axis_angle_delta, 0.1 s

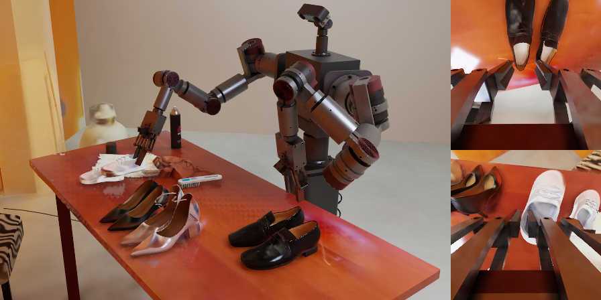R 626 -170 122, 49 28 -82, 43 -90 -5, 11. L 288 477 214, -24 -21 -95, 16 -97 18, 38. Camera 942 1676 840, -32 -88 -34, -94 34 0

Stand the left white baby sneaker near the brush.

right position: -4.9 2.6 -0.9; rotation: -0.26 0.24 -0.94 2.1; gripper: 0.0
left position: 0.0 0.0 0.0; rotation: 0.06 -0.42 0.91 0.1; gripper: 3.9
